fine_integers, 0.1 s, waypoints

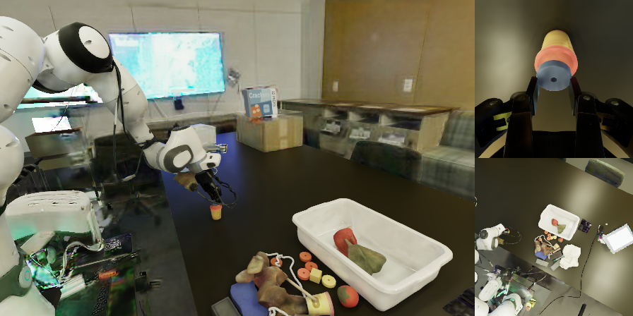R 522 420 91, 32 8 -94, -26 97 0, 35. Camera 290 -446 557, 35 88 -31, 92 -38 -6
52167,42034,9091,-3650,27848,588,3545

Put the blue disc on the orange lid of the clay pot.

52454,42219,8430,-3638,27862,603,0
